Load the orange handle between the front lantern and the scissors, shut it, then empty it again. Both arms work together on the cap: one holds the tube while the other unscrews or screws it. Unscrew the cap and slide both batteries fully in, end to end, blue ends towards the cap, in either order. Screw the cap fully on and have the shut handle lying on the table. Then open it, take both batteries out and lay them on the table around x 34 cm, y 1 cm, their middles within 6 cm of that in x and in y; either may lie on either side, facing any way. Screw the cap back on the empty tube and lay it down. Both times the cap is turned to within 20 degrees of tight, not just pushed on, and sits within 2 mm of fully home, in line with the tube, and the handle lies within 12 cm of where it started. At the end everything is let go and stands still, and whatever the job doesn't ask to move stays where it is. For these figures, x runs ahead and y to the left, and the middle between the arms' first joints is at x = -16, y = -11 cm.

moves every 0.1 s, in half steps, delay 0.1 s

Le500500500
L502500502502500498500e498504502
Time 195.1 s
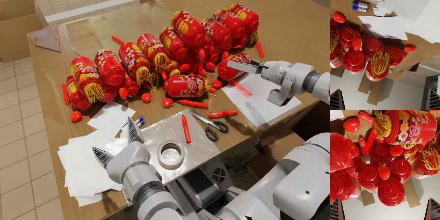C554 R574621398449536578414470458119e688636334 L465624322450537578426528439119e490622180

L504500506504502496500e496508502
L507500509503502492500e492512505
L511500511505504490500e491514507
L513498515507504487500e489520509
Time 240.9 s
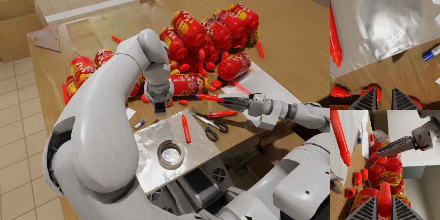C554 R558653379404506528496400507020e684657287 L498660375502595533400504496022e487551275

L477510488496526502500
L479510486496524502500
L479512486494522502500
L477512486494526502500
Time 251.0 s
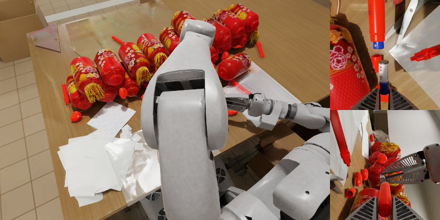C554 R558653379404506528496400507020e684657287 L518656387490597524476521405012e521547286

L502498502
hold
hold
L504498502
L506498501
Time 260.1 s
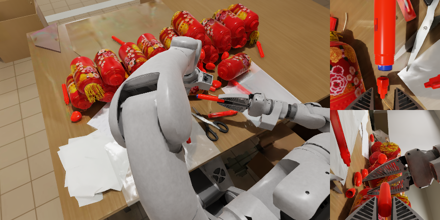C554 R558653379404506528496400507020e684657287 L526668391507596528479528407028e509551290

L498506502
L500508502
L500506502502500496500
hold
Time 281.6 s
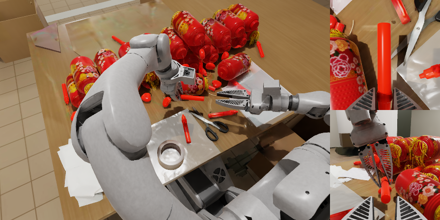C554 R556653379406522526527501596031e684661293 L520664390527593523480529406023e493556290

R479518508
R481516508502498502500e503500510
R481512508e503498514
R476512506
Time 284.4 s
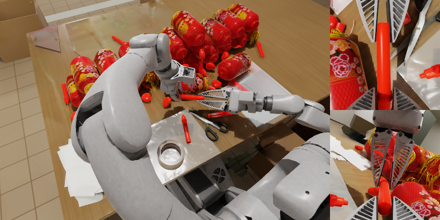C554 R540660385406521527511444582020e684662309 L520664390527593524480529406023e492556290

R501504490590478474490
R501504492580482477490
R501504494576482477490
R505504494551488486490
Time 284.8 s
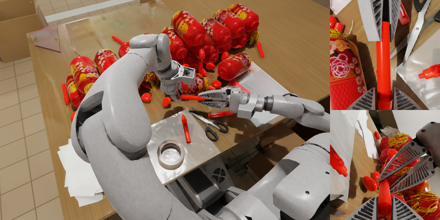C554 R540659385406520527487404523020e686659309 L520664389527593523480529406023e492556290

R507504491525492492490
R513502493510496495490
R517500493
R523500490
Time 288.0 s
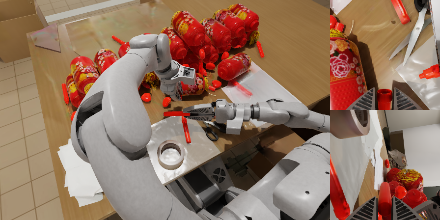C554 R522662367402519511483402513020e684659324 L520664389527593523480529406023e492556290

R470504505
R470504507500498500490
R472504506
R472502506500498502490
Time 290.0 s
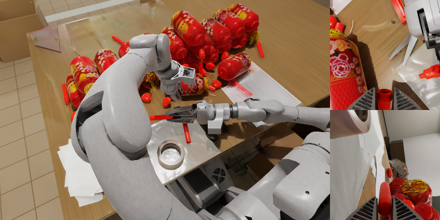C554 R505667366402518503483402514020e672664343 L520664389527593523480529406023e492556290

R495500508e486526495
R493494507
R492500505
R493500507500500500490
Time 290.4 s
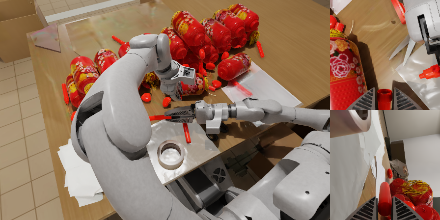C554 R504667366402518503483402514020e671667343 L520664389527593523480529406023e492556290

R495500508
R495502506e490514499
R496502504e492514495
R499496506
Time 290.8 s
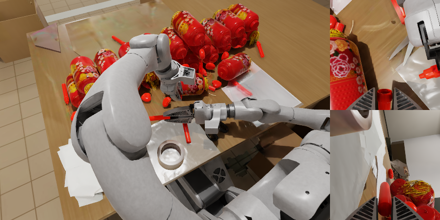C554 R503668367402518502482403514020e669668344 L520664389527593523480529406023e492556290

R500498504
R500500504
R500500504
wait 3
R496504502512498497490
R492506503524496494490
R492508501527494492490
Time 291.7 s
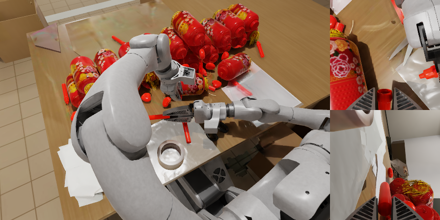C554 R502669368402520503481402506020e668668346 L520664389527593523480529406023e492556290

R492506501527494490490
R488506497529492486490e475502532
R484502499529492482490e459508542
R480488500528490480490
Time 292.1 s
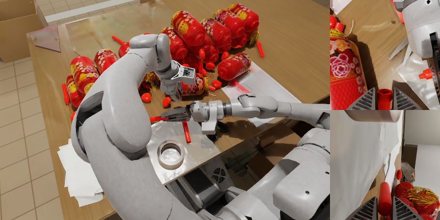C554 R501672368404528503471405488020e665666352 L520664389527593523480529406023e492556290

R482478502528488480490
R486470503531488483490
R488472503529488484490e442496553
R492478503517492491490e460504529
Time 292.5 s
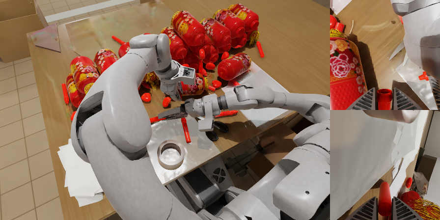C554 R498670368410544503458416466020e656664363 L520664389527593523480529406023e492556290

R494482501506496499490
R498496498
hold
R506500498
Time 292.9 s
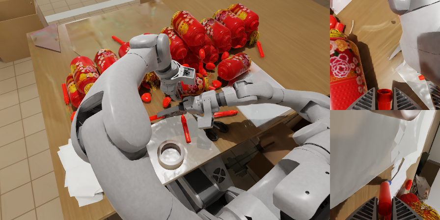C554 R497668368410544503458417463020e653664365 L520664389527593523480529406023e492556290

R512500497
R522506494
R530508493
R533512491e528504472
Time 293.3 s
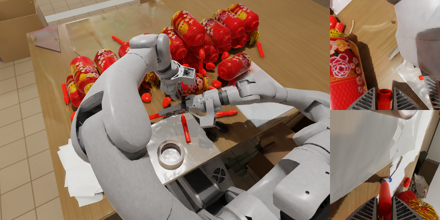C554 R500666369410543503459417462020e656663364 L520664389527593523480529406023e492556290

R533518489e521518466
R519518486
R507516489
R501508494
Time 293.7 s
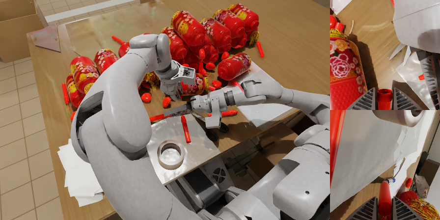C554 R504667368410544503459417462020e660663360 L520664389527593523480529406023e492556290

R501506494
R512504495
R522504496
R527510492
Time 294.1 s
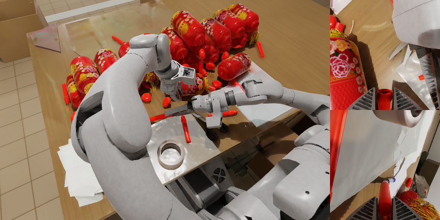C554 R506667369410543503459417462020e660664359 L520664389527593523480529406023e492556290

R529512491e513522467
R531512489e511526465
R531508491
R527506492494502501490
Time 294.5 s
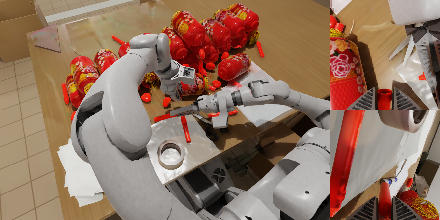C554 R512667368410544503459417462020e664667353 L520664389527593523480529406023e492556290

R524500494492502503490
R519498492492502503490
R520484494485506511490
R520468494480508524490
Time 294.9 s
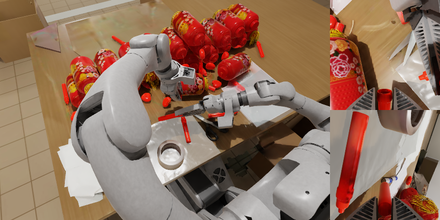C554 R516665368409541504460415466020e665670346 L520664389527593523480529406023e492556290

R519460492474506528490
R518454495474506528490
R510472499483504517490
R504494498494502504490
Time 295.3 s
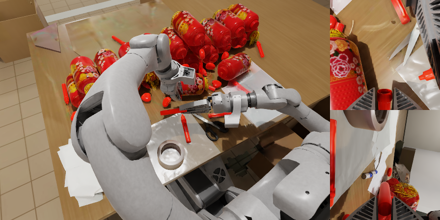C554 R519656368403524503475405481020e665679333 L520664389527593523480529406023e492556290

hold
hold
hold
hold
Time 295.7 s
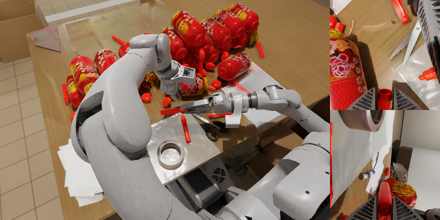C554 R520656367403523503476405482020e666680331 L520664389527593523480529406023e492556290

R512502499496504500490
R524502496494506502490
R529502491492506503490
R529504490492506501490
R529504490492506501490
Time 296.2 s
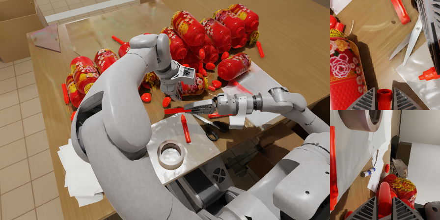C554 R524656367403522506477404486020e667681324 L520664389527593523480529406023e492556290

R529504490492506501490
R525504490494504501490
R524504494494504501490
R526504498494506501490
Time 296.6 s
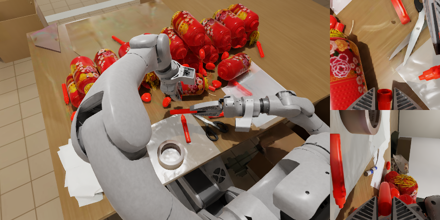C554 R530656366403522510477403492020e669681315 L520664389527593523480529406023e492556290

R530504497494506501490
R530504497492506503490
R528506500492506503490
R528504500494506501490
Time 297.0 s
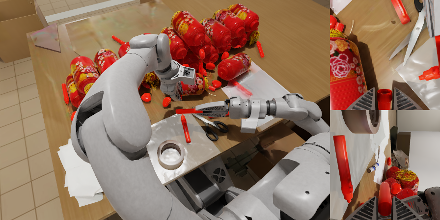C554 R536656367403522513478403497020e669680306 L520664389527593523480529406023e492556290

R524502498494506501490
R520504504494506502490
R519504514494506502490
R520504520492506503490
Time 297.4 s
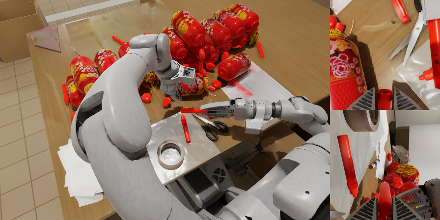C554 R541657368404521517479402503020e670680299 L520664389527593523480529406023e492556290

R520504522492506503490
R520506520494506502490
R518504519494506501490
R515502517494504501490
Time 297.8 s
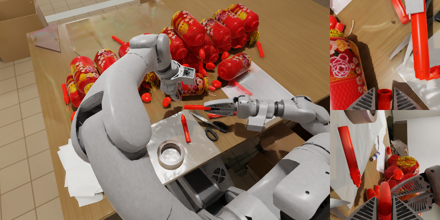C554 R545657372404521520480402508020e670679297 L520664389527593523480529406023e492556290

R510504519496504502490
R504506520496504502490
R499504516496504502490
R500500518
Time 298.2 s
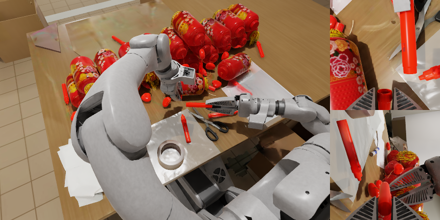C554 R546658376405520522482402512020e670679297 L520664389527593523480529406023e492556290

R499500516498504500490
R497500514
R497500512498502502490
R499500512
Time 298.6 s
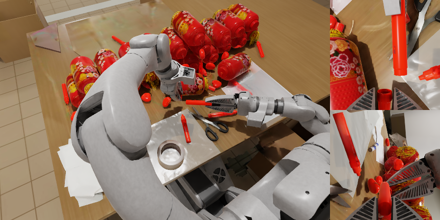C554 R546658378405520524483402514020e670680298 L520664389527593523480529406023e492556290

R499500512498504502490
R499498510
R499498508e504498506
R499498508498502500490
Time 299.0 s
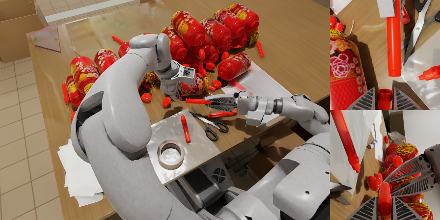C554 R546658380405519525484402515020e669680298 L520664389527593523480529406023e492556290

R499502510
R499502508
R499502506
R499500508498502502490
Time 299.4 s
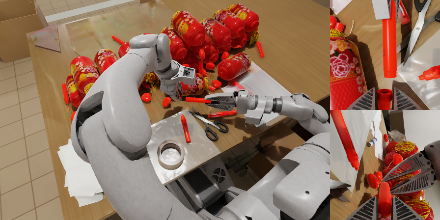C554 R546659382406520526484403516020e670680299 L520664389527593523480529406023e492556290

R499498508
R499498510
R499498510498502502490
R499498508
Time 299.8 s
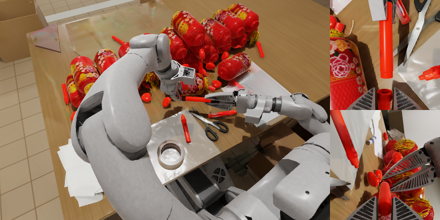C554 R546659383406520527484403518020e670680299 L520664389527593523480529406023e492556290

R498498504
hold
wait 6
R496500500
R494500501
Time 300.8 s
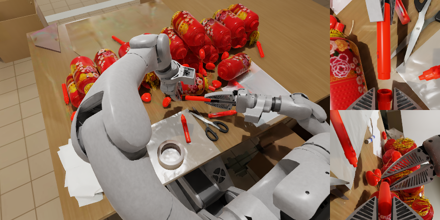C554 R546659384406519527485403518020e669680300 L520664389527593523480529406023e492556290

R494498501
R492498499
R492498499
R492498499
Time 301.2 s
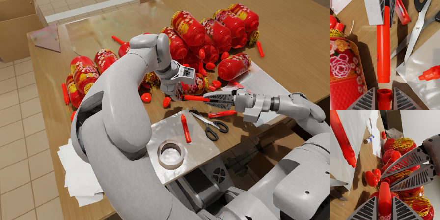C554 R545659384406519527486403519020e669680300 L520664389527593523480529406023e492556290

R492498499
R492500501
R494502501
R494500501
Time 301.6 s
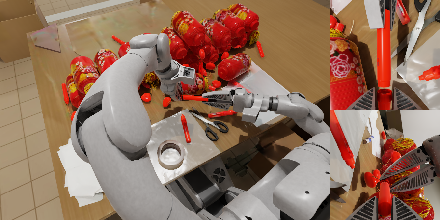C554 R543659384406519527486403519020e669681302 L520664389527593523480529406023e492556290

R492500501
R492502501
R492500501
R494500502
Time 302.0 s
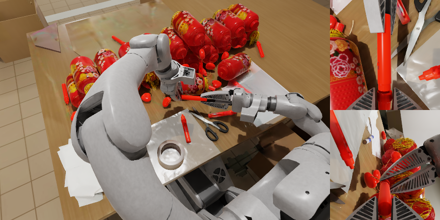C554 R542659385406519527486403519020e668681303 L520664389527593523480529406023e492556290

R494500502
R492502501
R492502501
R492502501
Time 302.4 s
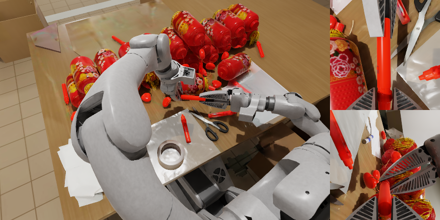C554 R541659385406519527486403519020e668682304 L520664389527593523480529406023e492556290

R494502501
R494502501
R492502501
R494502501
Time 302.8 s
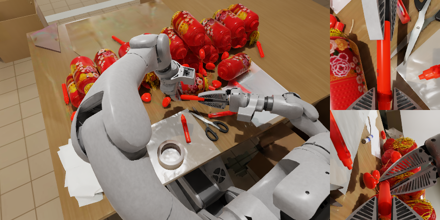C554 R540659385406519527486403519020e668682304 L520664390527593523480529406023e492556290

R500500500 L506498498
R500500500 L506498498
L506500498
L506500498
R500502500465508509506 L508500497
R498502500429514518500 L508500497
R500502500417518521500 L506500498
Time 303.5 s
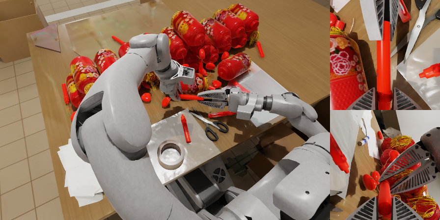C554 R539659386406519527491407535020e667683304 L520664390526593524481529406023e492556290

R500502500417518521500 L506500498
R500502500417518521500 L504500498
R500502500417518521500 L504500500
R502500500417518521500 L506500499
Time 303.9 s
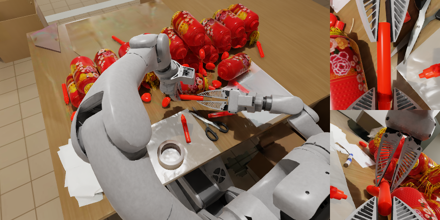C554 R539660385406521526511445583020e662686303 L520664390526594524481529406023e492556290

R500498502417518521500e439538543 L506500499
R500498502423516521500e425540559 L504500500
R500496502429516518500 L504500500
R500494502445512515500 L504500500
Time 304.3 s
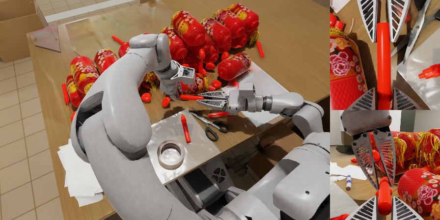C554 R539661384406522525526502597020e650693311 L520664389527594523481529406023e492556290

R498492504459510512500 L504500500
R499492506481506508500
R502496506492502503500 L504498500
R502496502498500500514 L504500500
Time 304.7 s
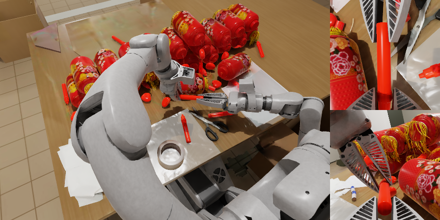C554 R538660384405522524530527592021e639697320 L520664390526594524481529406023e492556290

R502496502502500500512 L504500500
R500498502502502500508
R500500502
hold
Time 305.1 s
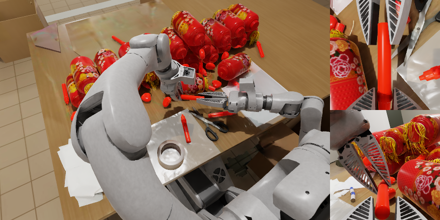C554 R539660385406522525531527591031e640697320 L521664390527593524480529406023e492556290

hold
R512496497
R524494494
R527498490e556482475
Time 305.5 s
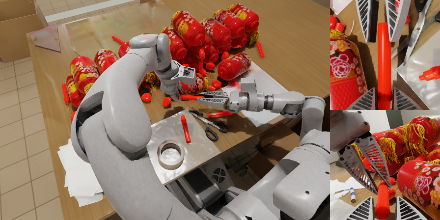C554 R540659385406521525531527591031e641696320 L521664389527593523480529406023e492556290

R527498490e568476468
R530502493
R527500492
R523496492502498500500e555472465 L506508503500500504490
